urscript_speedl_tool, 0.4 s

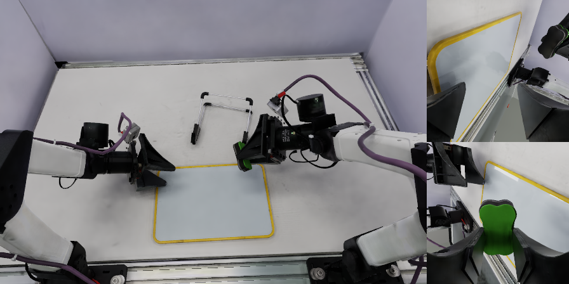R 67 610 387, -85 48 24, 53 82 22, 32. L -141 664 369, 86 45 26, 42 -89 15, 66. Camera 719, -2 82 58, 100 2 0

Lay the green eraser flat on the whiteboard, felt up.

speedl(in_tool([0.027, -0.034, 0.106, 0.63, 0.21, 0.58]), a=5) # right
rq_move(255) # right
speedl(in_tool([-0.005, 0.105, 0.077, -0.60, 0.25, -0.08]), a=5) # left
rq_move(50) # left
